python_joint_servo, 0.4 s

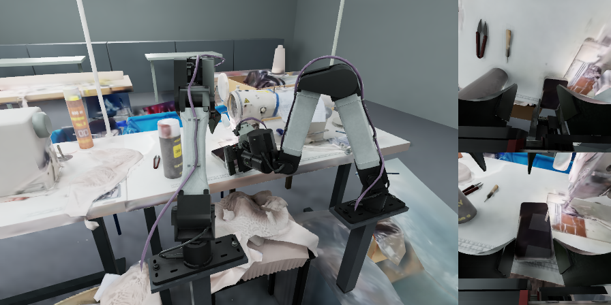R joints 52 117 36 66 40 5, 346 22 36, 96 19 -20, 21 -97 9, 77. L joints -18 133 127 -68 -11 -33, 469 112 111, 32 10 -94, 28 -96 0, 86. Camera -394 322 480, 83 -31 -46, -35 -94 0
right.servo_j([0.909, 2.046, 0.628, 1.151, 0.700, 0.085])
right.gripper.move(0.077)
left.servo_j([-0.313, 2.313, 2.218, -1.188, -0.195, -0.568])
left.gripper.move(0.086)

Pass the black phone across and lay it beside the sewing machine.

right.servo_j([0.896, 2.132, 0.844, 1.160, 0.649, 0.062])
right.gripper.move(0.036)
left.gripper.move(0.087)
